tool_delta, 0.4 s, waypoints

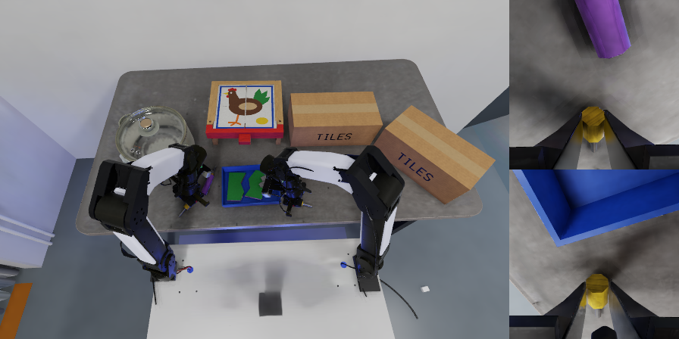R 129 846 327, 26 96 -8, 29 0 96, 17. L -243 846 325, -16 97 -20, 78 0 -62, 16. Camera 862, -2 88 47, 100 2 0

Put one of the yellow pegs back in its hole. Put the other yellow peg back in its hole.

R513542427491534528483 L530498416507539478484
